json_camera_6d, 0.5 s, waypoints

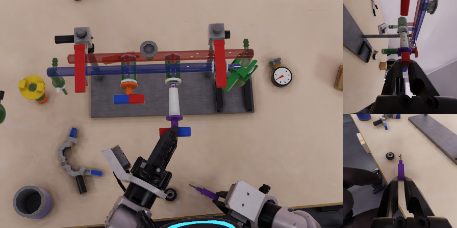R 90 160 868, -72 -17 68, 44 -86 26, 11. L 4 31 766, 46 -86 23, 1 -25 -97, 11. Camera 927, 0 -28 -96
{"right": {"position": [0.090, 0.160, 0.868], "rotation": [-0.539, -0.485, -0.689, 0.443, -0.859, 0.258], "gripper": 0.011}, "left": {"position": [0.004, 0.031, 0.766], "rotation": [-0.887, -0.449, 0.112, 0.006, -0.252, -0.968], "gripper": 0.011}}

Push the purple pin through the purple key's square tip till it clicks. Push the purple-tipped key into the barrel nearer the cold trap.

{"right": {"position": [0.090, 0.160, 0.868], "rotation": [-0.538, -0.486, -0.688, 0.445, -0.858, 0.257], "gripper": 0.000}, "left": {"position": [0.004, 0.010, 0.773], "rotation": [-0.885, -0.449, 0.122, -0.003, -0.258, -0.966], "gripper": 0.000}}
